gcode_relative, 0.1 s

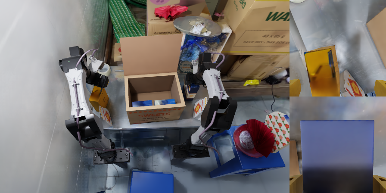R 379 -287 154, 35 0 -94, -4 -100 -1, 65. L 343 265 264, 34 -15 -93, -38 -93 1, 75. Camera -141 39 927, 49 -2 -87, -6 -100 -1

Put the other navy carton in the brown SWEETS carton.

T1 G91 G1 X-0.3 Y0.8 Z-0.8 A0.0 B0.1 C0.1 S65.0
T2 G91 G1 X1.2 Y5.6 Z-6.4 A-0.2 B0.0 C1.2 S75.9
